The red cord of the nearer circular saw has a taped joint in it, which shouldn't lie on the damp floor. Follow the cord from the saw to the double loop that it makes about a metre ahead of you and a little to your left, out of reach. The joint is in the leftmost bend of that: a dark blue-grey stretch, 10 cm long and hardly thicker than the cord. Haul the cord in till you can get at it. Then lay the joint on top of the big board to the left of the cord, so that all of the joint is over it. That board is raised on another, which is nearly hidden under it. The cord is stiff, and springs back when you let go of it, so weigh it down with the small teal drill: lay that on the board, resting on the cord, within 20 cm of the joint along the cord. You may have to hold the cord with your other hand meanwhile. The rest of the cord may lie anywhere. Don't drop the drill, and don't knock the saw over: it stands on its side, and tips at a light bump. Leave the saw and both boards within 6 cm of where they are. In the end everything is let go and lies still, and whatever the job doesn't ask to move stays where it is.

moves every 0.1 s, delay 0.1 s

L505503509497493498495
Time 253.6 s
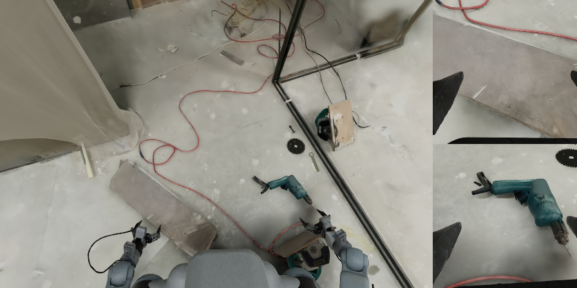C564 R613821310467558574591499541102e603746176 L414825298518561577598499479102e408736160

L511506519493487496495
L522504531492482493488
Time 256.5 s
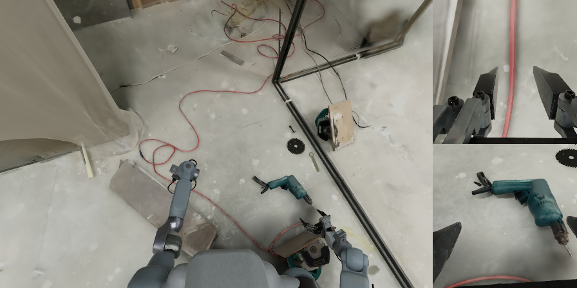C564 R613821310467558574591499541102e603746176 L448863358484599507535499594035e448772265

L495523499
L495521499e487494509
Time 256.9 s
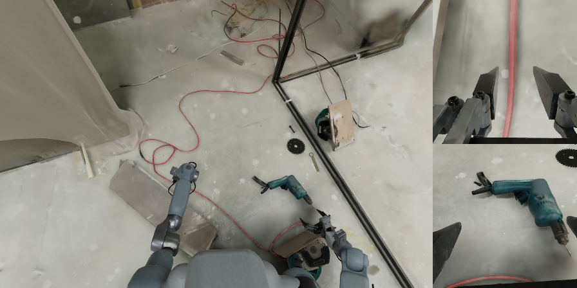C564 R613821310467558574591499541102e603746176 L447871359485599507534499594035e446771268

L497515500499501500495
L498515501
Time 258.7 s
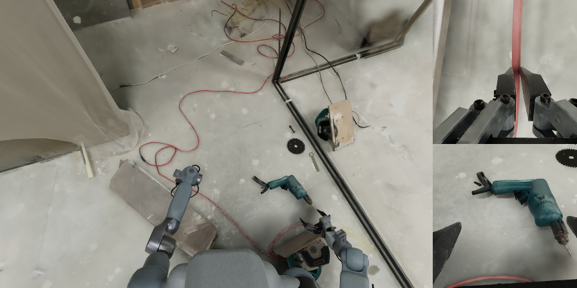C564 R613821310467558574591499541102e603746176 L453868353486599507538499593008e441773263

L544484479503509497493
L548489475503510497493
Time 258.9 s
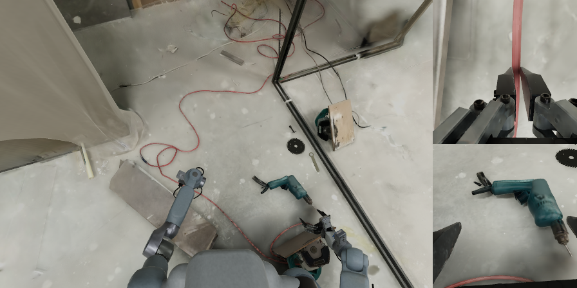C564 R613821310467558574591499541102e603746176 L460864350487599510543497590008e439775259

L550495471503512497493e489506480
L554498471503513496493e487503484
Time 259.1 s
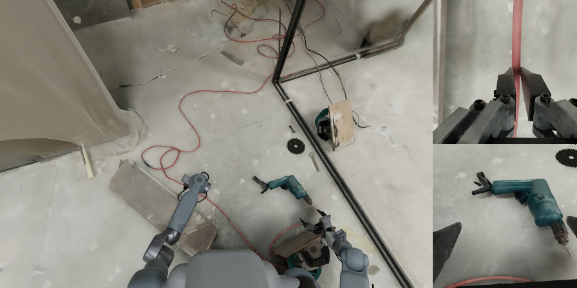C564 R613821310467558574591499541102e603746176 L469863345490599513549494587008e438776254

L549499472503513497493
L552500471503513496493
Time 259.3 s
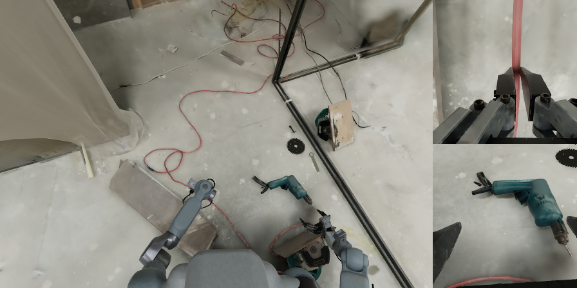C564 R613821310467558574591499541102e603746176 L478862339493599516556491582008e436777251

L553500470503513496493
L554499469503513497493e497502492
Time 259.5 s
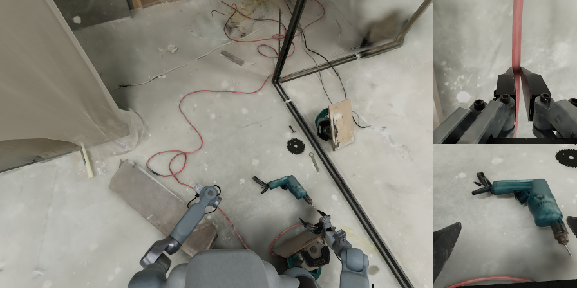C564 R613821310467558574591499541102e603746176 L487863334497598518563488577008e436778248

L554499470503512496493e496500497
L551498471503513497493
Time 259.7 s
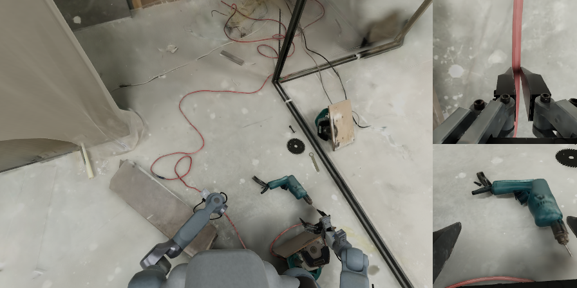C564 R613821310467558574591499541102e603746176 L497863327501598520569485571008e436779246

L549501472503512497493
L551504471502512496493
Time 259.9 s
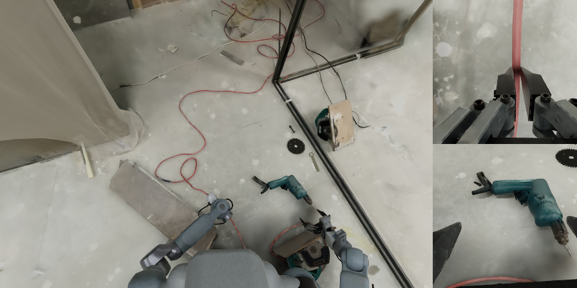C564 R613821310467558574591499541102e603746176 L506863322504597523574482565008e436779245

L543509474501509497493e507501501
L535514478501507498493e506500504
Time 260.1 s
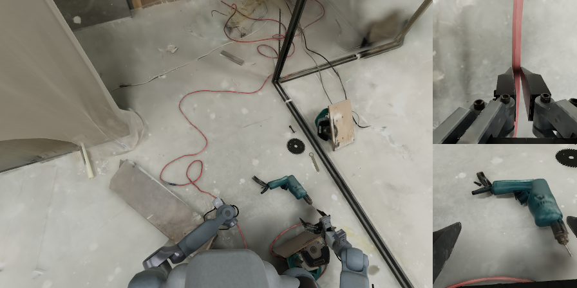C564 R613821310467558574591499541102e603746176 L515864317508597524578479559008e438779244

L529519482501506499493
L528521483501505499493
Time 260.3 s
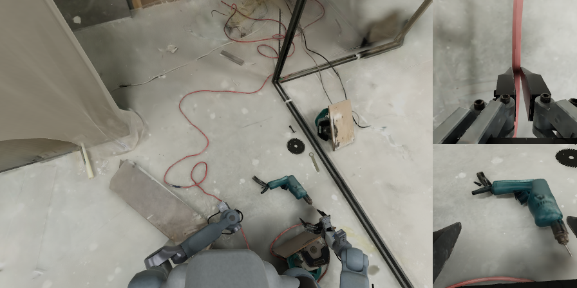C564 R613821310467558574591499541102e603746176 L521867313511596524580477555008e439779244

L524520484500503499493
L519518484500503500493e509499506
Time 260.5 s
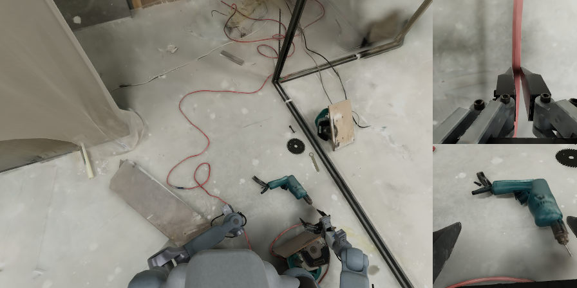C564 R613821310467558574591499541102e603746176 L527871310512596525582476553008e442780244

L511510491500502500529e503499508
L505503497500501500529
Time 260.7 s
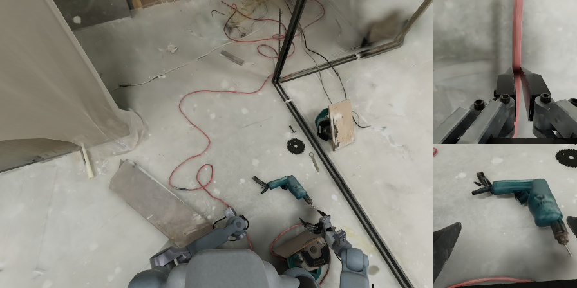C564 R613821310467558574591499541102e603746176 L529874307513596525582476552010e443780245

L502499500500500500523
L502499499500500500508
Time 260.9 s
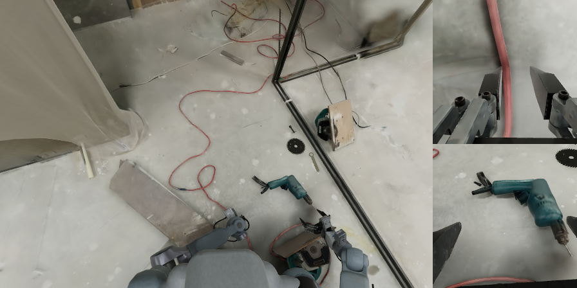C564 R613821310467558574591499541102e603746176 L530874307513596525582476551031e443779245

hold
L502499499
